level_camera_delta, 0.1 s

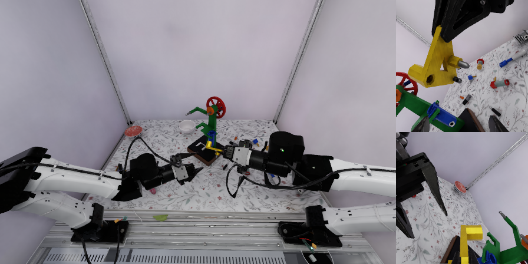R 71 358 333, -85 18 50, 27 -67 69, 7. L -9 420 340, 90 2 44, 29 73 -62, 55. Camera 666, -1 64 77, 100 2 0

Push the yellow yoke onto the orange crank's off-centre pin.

R500484510492517526493 L494470510498483472504
